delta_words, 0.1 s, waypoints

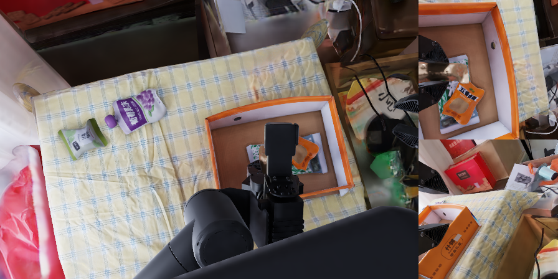R 333 790 187, -70 59 40, 16 68 -72, 45. L 107 854 110, 4 90 43, 100 -3 -2, 28. Camera 935, 0 98 19, 100 0 0

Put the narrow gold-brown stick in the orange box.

R right 0 tipaway 1 close 2 L right 11 down 18 near 1 tipright 2 close 2
